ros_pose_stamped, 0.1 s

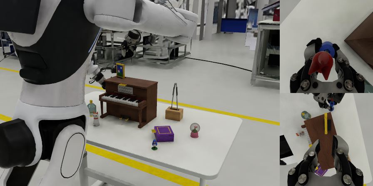R 464 41 330, 13 48 -87, 96 -28 -1, 28. L 534 189 85, 46 -45 -77, -70 -71 1, 22. Camera -658 -730 565, 81 50 -31, 52 -85 0
right_pose: {position: {x: 0.4642, y: 0.0410, z: 0.3302}, orientation: {x: -0.773, y: -0.580, z: -0.203, w: 0.157}}
right_gripper: {position: 0.0277}
left_pose: {position: {x: 0.5344, y: 0.1889, z: 0.0853}, orientation: {x: 0.870, y: -0.355, z: 0.315, w: 0.132}}
left_gripper: {position: 0.0218}

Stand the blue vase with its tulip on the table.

right_pose: {position: {x: 0.4655, y: 0.0477, z: 0.3275}, orientation: {x: -0.773, y: -0.581, z: -0.203, w: 0.157}}
right_gripper: {position: 0.0271}
left_pose: {position: {x: 0.5345, y: 0.1874, z: 0.0801}, orientation: {x: 0.870, y: -0.355, z: 0.316, w: 0.133}}
left_gripper: {position: 0.0080}
